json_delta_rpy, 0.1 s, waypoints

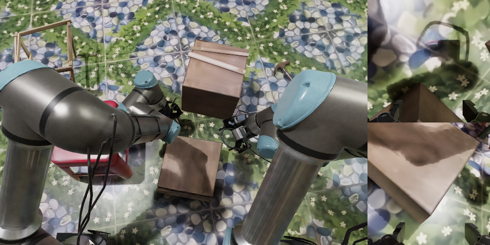R 457 -181 94, -6 52 -85, 87 44 21, 88. L 502 56 95, -24 -25 -94, 65 -76 4, 87. Camera 124 -25 1156, 36 2 -93, 3 -100 -1

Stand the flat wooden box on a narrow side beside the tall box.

{"right": {"position": {"x": -2.0, "y": 12.3, "z": -18.1}, "rotation": {"roll": 0.1, "pitch": -0.1, "yaw": 0.0}}, "left": {"position": {"x": -7.8, "y": -5.8, "z": -22.2}, "rotation": {"roll": 0.0, "pitch": 0.1, "yaw": 0.0}}}
